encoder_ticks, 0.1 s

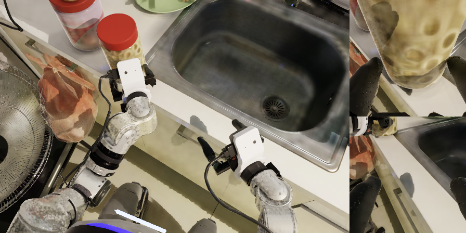R joints -17 -30 -1 -41 28 70 33, 301 -53 79, 62 72 -32, 76 -65 0, 73. L joints -26 5 -6 -8 -33 41 66, 388 206 52, 75 58 -31, 61 -79 0, 72. Camera 73 -38 618, 39 15 -91, 36 -93 0
1855,1702,2037,1587,2367,2840,2419,73,1749,2103,1975,1962,1669,2510,2804,72

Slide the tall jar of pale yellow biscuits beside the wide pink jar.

1855,1702,2037,1587,2367,2840,2419,72,1719,2138,2024,2039,1666,2479,2762,72
